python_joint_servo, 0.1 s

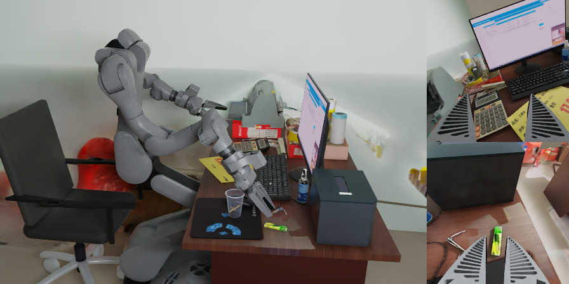R joints -65 10 20 -109 -82 -77 72, 590 -403 69, 60 -12 -79, -20 -98 0, 40. L joints 168 45 -23 -165 -26 20 35, 363 264 204, 93 1 -37, -11 -95 -31, 119. Camera 548 -1760 810, -11 93 -34, 99 11 0
right.servo_j([-1.135, 0.176, 0.356, -1.903, -1.431, -1.339, 1.253])
right.gripper.move(0.040)
left.servo_j([2.924, 0.794, -0.405, -2.873, -0.448, 0.341, 0.603])
left.gripper.move(0.119)

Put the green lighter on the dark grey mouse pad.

right.servo_j([-1.125, 0.215, 0.412, -1.863, -1.332, -1.267, 1.130])
right.gripper.move(0.041)
